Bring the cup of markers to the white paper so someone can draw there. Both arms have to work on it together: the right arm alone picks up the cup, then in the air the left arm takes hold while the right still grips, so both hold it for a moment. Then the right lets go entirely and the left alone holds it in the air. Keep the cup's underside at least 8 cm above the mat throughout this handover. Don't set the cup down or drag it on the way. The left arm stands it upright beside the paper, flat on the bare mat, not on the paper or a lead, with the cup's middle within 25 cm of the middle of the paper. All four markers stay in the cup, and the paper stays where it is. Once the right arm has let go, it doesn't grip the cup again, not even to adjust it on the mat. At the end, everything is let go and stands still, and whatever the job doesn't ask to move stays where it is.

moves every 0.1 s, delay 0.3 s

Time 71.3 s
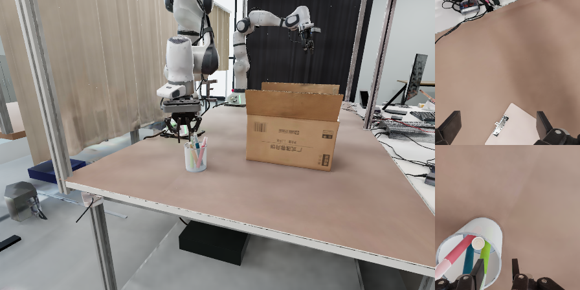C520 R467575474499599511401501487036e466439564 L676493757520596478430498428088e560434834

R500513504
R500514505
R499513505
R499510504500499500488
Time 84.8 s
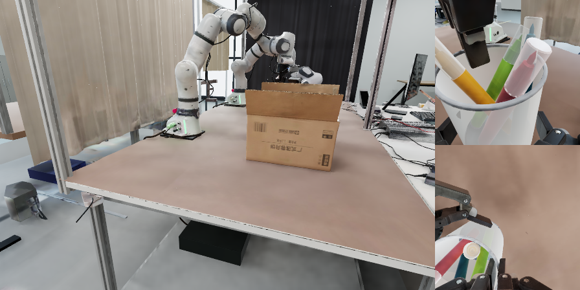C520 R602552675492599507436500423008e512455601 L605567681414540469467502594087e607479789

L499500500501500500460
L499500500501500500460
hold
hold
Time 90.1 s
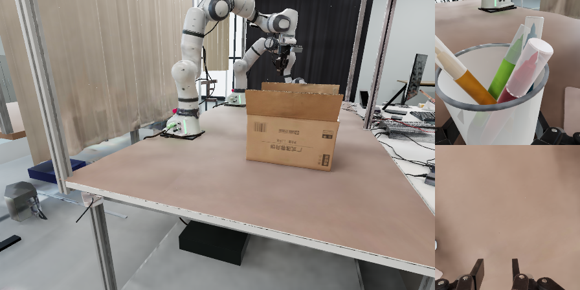C520 R596524651492599507436500423037e493442596 L621597726425545451446502584083e616472808

L501503499
hold
hold
hold
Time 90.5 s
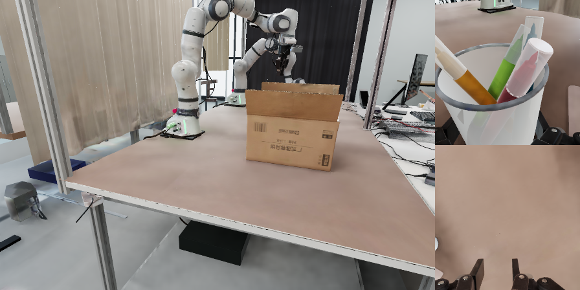C520 R596524651492599507436500423037e493442596 L622598725425545452447503585083e617474808

hold
hold
hold
L499499500500500501514
L499499500500500501505
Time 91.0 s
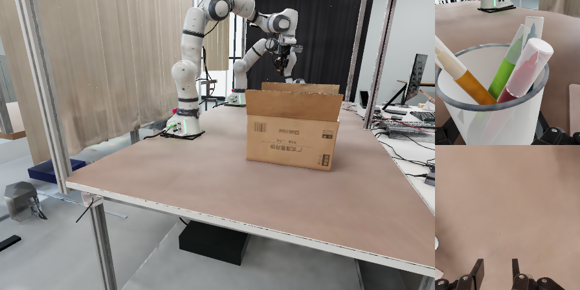C520 R596524651492599507436500423037e493442596 L622598725425545452447503585083e617474808

L499499500500500500505
hold
hold
hold
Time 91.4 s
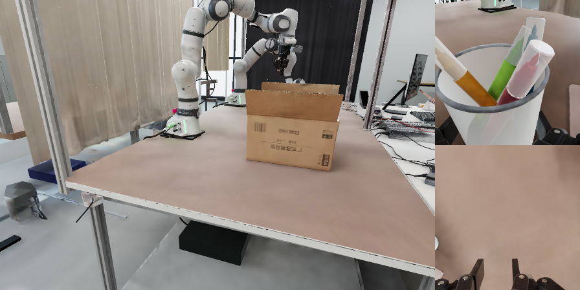C520 R596524651492599507436500423037e493442596 L622598725425545452447502585087e617474808

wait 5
L501499502
L504499503500499500500
L508499506500498500500
L512499509500497500500
L518498513500495500500
L522496515500494500500e507498518
L529486520500492500500e505491524
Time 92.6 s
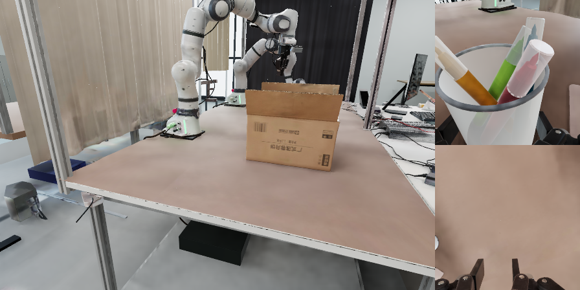C520 R596524652492599507436500423037e493442596 L623598725425545451447502585088e617474808

L533477524500491500500
L534471528500491500500
L530468529500491500500
L523471527501493500500
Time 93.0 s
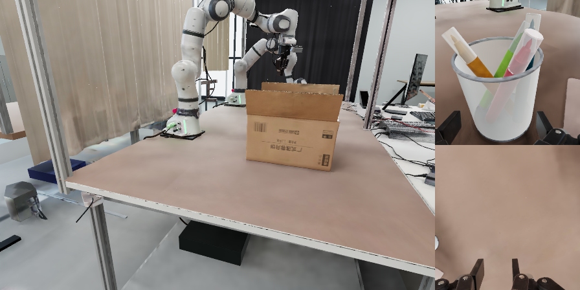C520 R596524652492599507436500423037e493442596 L630597729428544446441503581088e619474813

L516475524501494500500
L507484516501496501500
L500491510e495491509
L496496506
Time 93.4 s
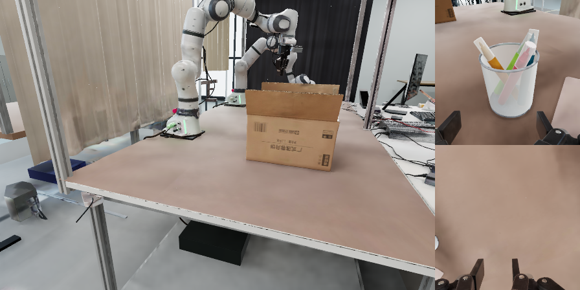C520 R596524652492599507436500423037e493442596 L641589737433544440434503575088e619470820

L495498503
L496498503
L497498503
L498498503
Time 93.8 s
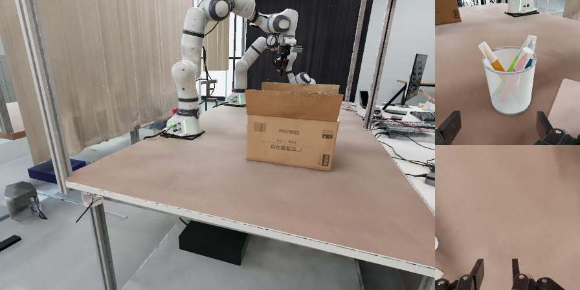C520 R596524652492599507436500423037e493442596 L643586739435544438432503574088e618468822

L498498502
L499499502
hold
hold
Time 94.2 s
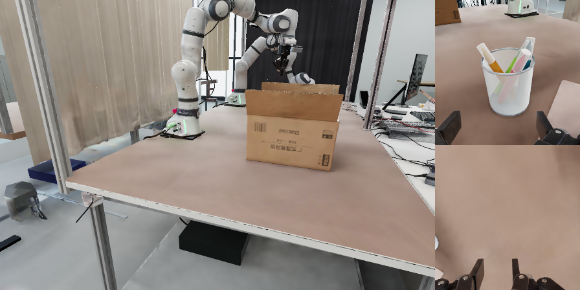C520 R596524652492599507436500423037e493442596 L642586740434544438432502574088e617467822

L501502499
L501502499
L501502499
L501502499
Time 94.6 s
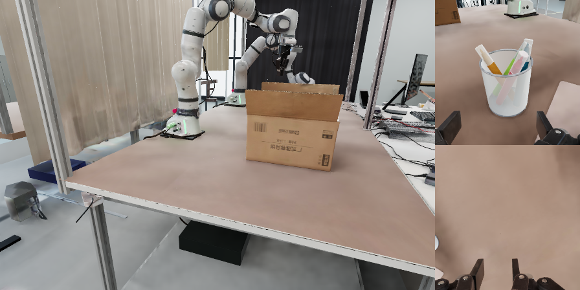C520 R596524652492599507436500423037e493442596 L642586740434544438432502574088e617467823

L501502499
L501502499
hold
hold
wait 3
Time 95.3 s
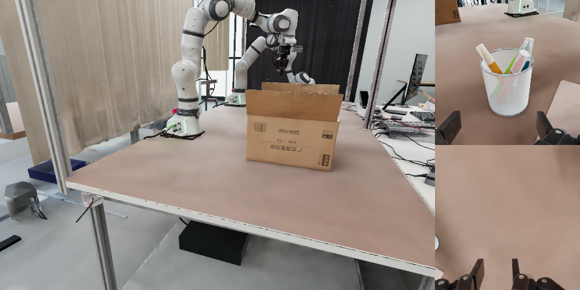C520 R596524652492599507436501423037e493442596 L642586740435544438432502573088e617467823

hold
hold
hold
hold
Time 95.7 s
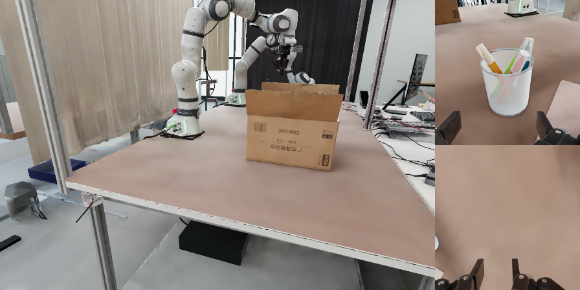C520 R596524652492599507436501423037e493442596 L642586740435544438432502573088e617467823

hold
hold
hold
hold
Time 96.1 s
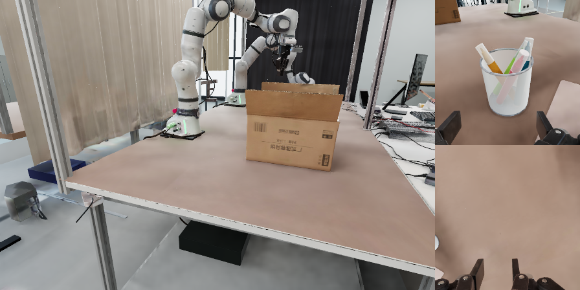C520 R596524652492599507436501423037e493442596 L642586740435544438432502573088e617467823

done
